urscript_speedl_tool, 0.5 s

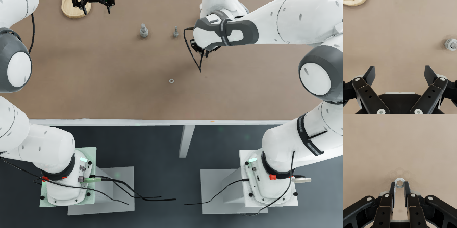R 153 940 649, -1 100 -3, 100 1 9, 18. L -272 820 751, 0 100 0, 100 0 8, 87. Camera 985, 1 93 37, 100 -2 0

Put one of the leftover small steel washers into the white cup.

speedl(in_tool([0.122, 0.039, -0.058, 0.00, 0.01, 0.00]), a=5) # right
rq_move(255) # right
speedl(in_tool([0.000, 0.000, 0.000, 0.00, 0.00, 0.00]), a=5) # left
rq_move(0) # left
